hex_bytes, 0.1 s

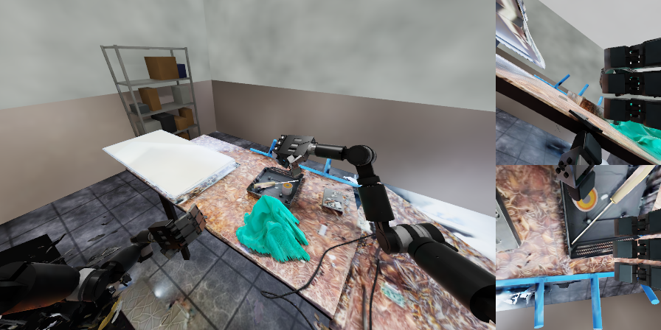R 208 452 648, 46 87 17, 18 10 -98, 57, tips -110 -60 135, -119 -125 137, -95 -144 136, -70 -161 128. L -193 590 454, 47 20 86, 39 -92 0, 33, tips -110 68 129, -102 105 129, -78 123 129, -55 142 122. Base. Camera 601, 0 55 83, 100 0 0

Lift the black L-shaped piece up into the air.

8008008008008008008128008008008008008008008008008008008007FB7F67F88047F2806BA4800800800800800800800800800800800800800800800
